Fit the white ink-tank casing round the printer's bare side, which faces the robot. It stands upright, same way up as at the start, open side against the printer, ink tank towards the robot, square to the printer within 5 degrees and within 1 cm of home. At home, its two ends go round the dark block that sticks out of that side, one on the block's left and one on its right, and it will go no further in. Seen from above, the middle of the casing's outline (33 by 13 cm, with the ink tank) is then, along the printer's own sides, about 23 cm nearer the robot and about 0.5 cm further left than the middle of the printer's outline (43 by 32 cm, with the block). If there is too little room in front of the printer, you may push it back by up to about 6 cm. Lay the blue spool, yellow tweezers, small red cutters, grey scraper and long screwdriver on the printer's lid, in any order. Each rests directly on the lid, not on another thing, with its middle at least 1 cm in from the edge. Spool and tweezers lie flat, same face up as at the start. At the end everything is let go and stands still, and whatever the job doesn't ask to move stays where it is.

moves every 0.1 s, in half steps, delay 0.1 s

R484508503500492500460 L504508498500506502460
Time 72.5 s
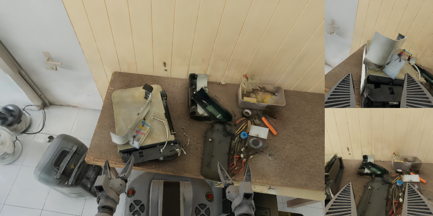C560 R580759333506538592600498494119e550717171 L451762336507539592595468507119e454715174

R468516504500484500460 L506518496502512504460
R450524508500474500460 L512528495504520504460e428494497
R436528511502468500460 L516532495506524506460e410494502
R454518510502478500460 L514524495504518506460
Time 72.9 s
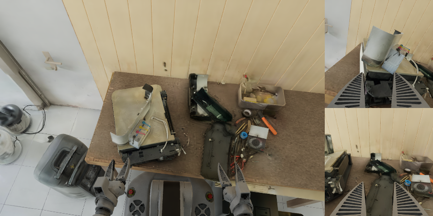C560 R572764333494539592600498508055e555719171 L452766335515538591596471497055e448715174

R456518510502476500460 L514524495504518506460
R442526511500470500473 L514530493504524506472
R454520510502478500493 L510526496504518506491e457504512
R454518510502476500500 L512524497504518506500
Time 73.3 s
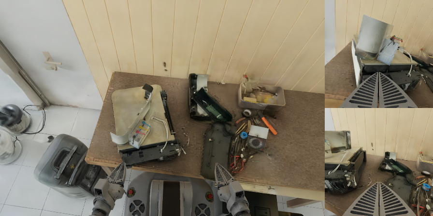C560 R562769334478539589597499525000e563725174 L454772334526537589595476482000e437715175

R442524509502470500500 L516530493504524506500
R456518510502476500500 L510524496504518504500
R454518510502476500500 L510524498504518506500
R444524511502470500500 L514532495506524508500
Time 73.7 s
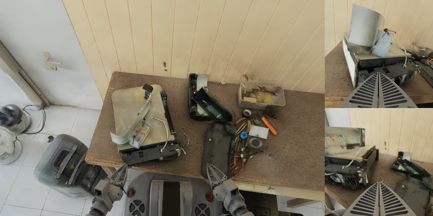C560 R552775335462539584591499541000e571730178 L457778332537536586593479469000e430717178

R456516510502478500500 L510526496504518506500
R450516510502476500500 L508526496504518506500
R436524509500468502500 L512532493504524510500
R452518510502476502500 L506526498504520508500
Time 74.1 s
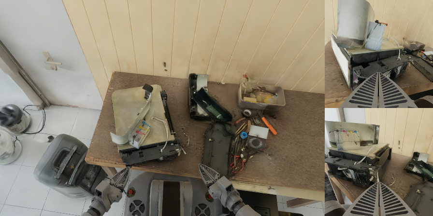C560 R542780336448539576582499557000e578736185 L460784331547535581588484455000e423719183

R455516512502476500500 L508526498504520506500
R438526509500470500500 L512534493506524508500
R456518510502478500500 L508526498504518508500
R457516512504476500500 L508526500504518508500
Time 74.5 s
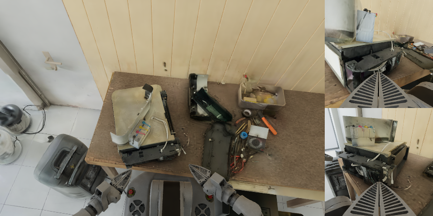C560 R532785337435539565571500571000e585743196 L462790329557535574581489442000e417723189

R440524509502470500500 L514536495504524508500
R459516512502476500500 L508530500504518506500
R459516514502476500500 L507534512504518506500
R442526511502470500500 L511548518506520506500
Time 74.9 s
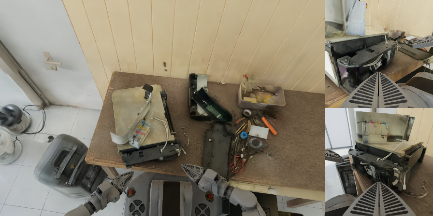C560 R522790338424539553557500582000e590748207 L464797329565536567573494432000e412726196

R459516514502478500500 L505536518506516506500
R469524523504478498500 L503534524504512506500
R459540520502472500500 L507544528502514506500
R475530523504478500500 L503534524502510504500
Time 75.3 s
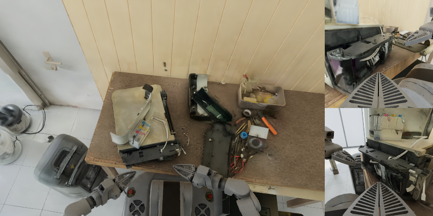C560 R512797338416538538542501591000e591752220 L465806332571537560565497424000e409732205

R487526529504484498500 L499522522504508504500
R487532523502484498500 L503520514504506502500
R487530523502486500500 L503516514502506502500
R489522523504488500500 L502514510
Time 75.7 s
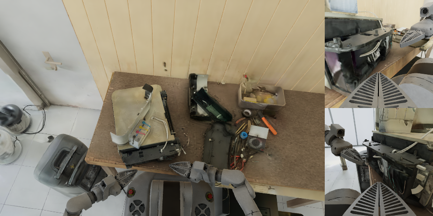C560 R508804342412538527530501595000e591755234 L466811335573537557561499421000e408736213

R493512514502492500500e508498538 L500508508
R495508512502494500500e512496531 L500504502
R499510512502494500500
R497508512
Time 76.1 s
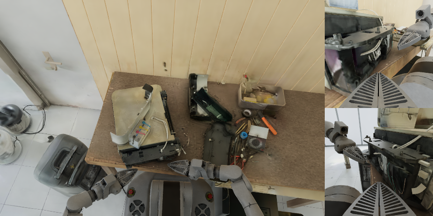C560 R506808344410538522525500597000e590755241 L466812336574538556561500420000e407737215

R494504510502496500500
R492506506502494500500
R492506504502494500500e509496526
R492506506e511494525
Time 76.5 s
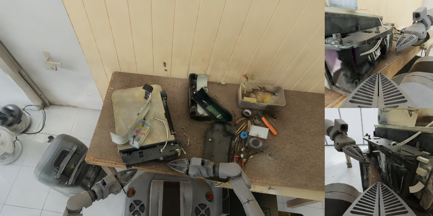C560 R505810345410538520521500598000e590755245 L466812336574538556560500420000e407737215

R503506512502496500500
R502502508
R498496504
R494494500
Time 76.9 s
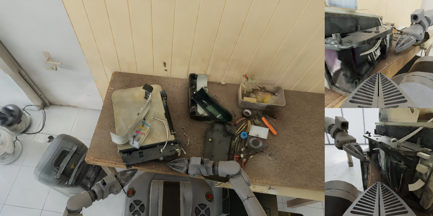C560 R506812346410538518520500598000e591755249 L466812336574538556560500420000e407737215

R494494500
R496494500
R496496500
hold
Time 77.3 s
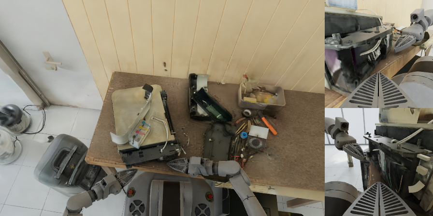C560 R505811346409538518519500598000e591755249 L466812336574538556560500420000e407737215

hold
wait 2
R498500508 L498500506
R497500516 L497502512
R497496516 L497498512
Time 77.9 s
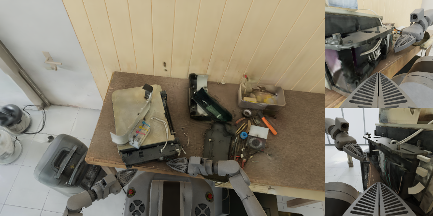C560 R505811347409538518519500598000e591755250 L466812337574538556560500420000e407737216

R498494510 L498494510
R500494506e516494507 L498492508
R502492506e520492507 L498488508
R511492512 L498486508
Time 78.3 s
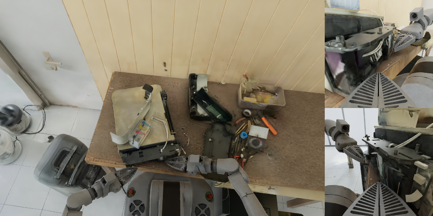C560 R503809348409537517518499598000e591754252 L466812338574538556560501420000e407737217

R509492512 L498486508
R505490514 L498484510
R505486516 L499482512
R505482518 L499478514
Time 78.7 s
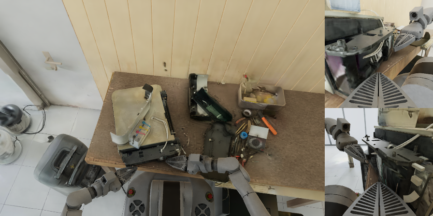C560 R504809348409538516518500598000e593753252 L466811339574539555559500419000e406737217

R505480520e516492509 L497476516
R505480522e517490511 L497476518
R507486526 L497478520
R507486528 L497478522
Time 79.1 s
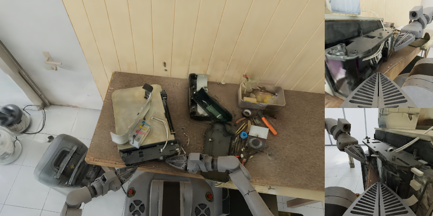C560 R504807349409538516517500599000e594753253 L466809339574539554559500419000e406736217

R505486528 L497478522
R505486526 L495478522
R503488524 L495478522
R503488524 L495480522
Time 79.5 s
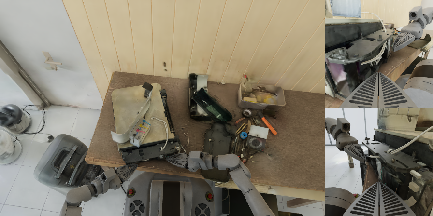C560 R504806351409538516517500598000e595752255 L466808341574539554559500419000e406736218

R503488524 L495478524
R503488524e511492514 L495478524
R503488524e513492513 L497478522
R507488526 L497478522
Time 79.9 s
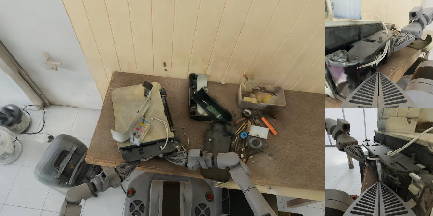C560 R504805352409538516517501598000e595752257 L466807343574539554559499419000e405736219

R507488526 L497478524
R505488526 L497478524
R505490524 L497478522
R505490524 L497478522
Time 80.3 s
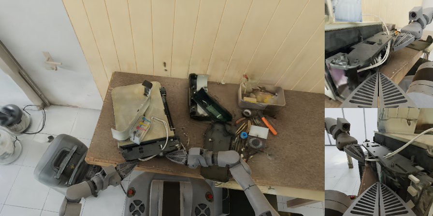C560 R504804354409538516518500598000e596751258 L466806344574539554559499419000e405737220

R503490522 L497478522
R503488524 L497478524
R503488522 L497478524
R503488522 L497478524
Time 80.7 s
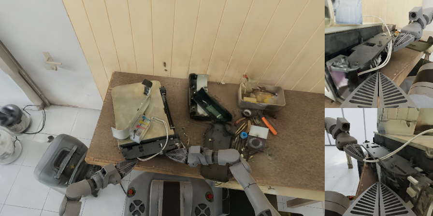C560 R504803356409538516518500598000e595751260 L466804346574540554559499419000e404737221

R503490522e509492514 L497478522
R503490522e511492514 L497476522
R507490524 L497476522
R507490526 L497476524
